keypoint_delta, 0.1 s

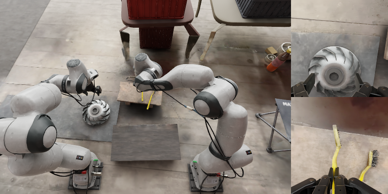R -35 1067 613, 0 100 -1, 100 0 1, 8. L -380 1022 544, 0 100 0, 100 1 -2, 78. Camera 1210, -1 89 46, 100 1 0

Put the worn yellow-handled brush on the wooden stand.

R484513502508501502493500501 L500500500496500500505500500
